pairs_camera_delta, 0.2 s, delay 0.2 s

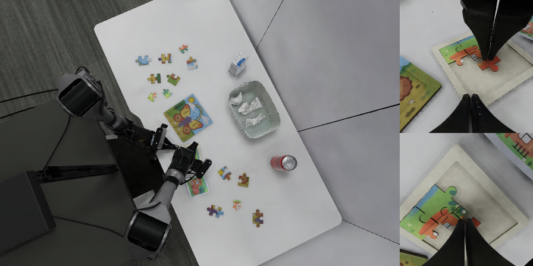R -50 104 1002, 0 13 99, -55 83 -11, 0. L -110 57 1016, 75 35 56, -36 93 -10, 0. Camera 1032, 1 -12 -99

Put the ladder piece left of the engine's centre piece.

R: position x=+3 y=-7 z=-8 rotation rx=+1.6 ry=+0.5 rz=+0.2
